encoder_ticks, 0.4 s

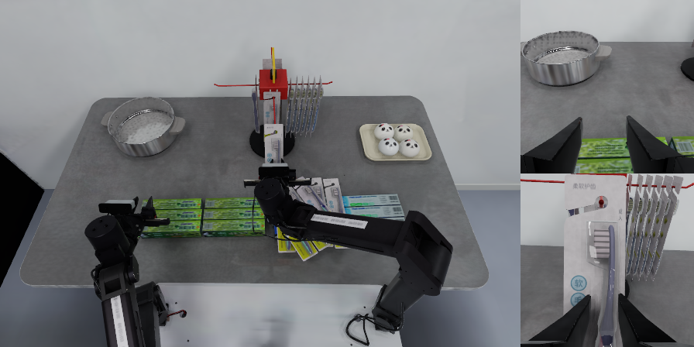R joints 59 93 58 16 57 15, 352 -18 220, 98 0 -21, 0 -100 3, 20. L joints 22 21 28 -27 21 7, 236 329 208, 94 0 -35, 1 -100 0, 33. Camera -153 3 918, 56 3 -83, 2 -100 -2
2721,3112,2707,2233,2692,2218,20,2303,2284,2365,1743,2284,2129,33

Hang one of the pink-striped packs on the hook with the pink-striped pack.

2676,3158,2732,2275,2646,2192,0,2303,2284,2365,1743,2284,2129,34
